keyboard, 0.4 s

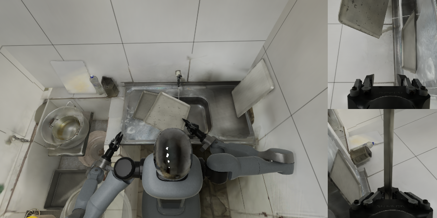R 104 1106 541, -73 -11 67, 33 -92 22, 13. L -318 1128 449, 43 0 90, 0 100 0, 49. Camera 1266, -2 87 50, 100 2 0

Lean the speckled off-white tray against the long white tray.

R> d63 r21 s29 k9 e8 j10 x13 L> a13 r4 s1
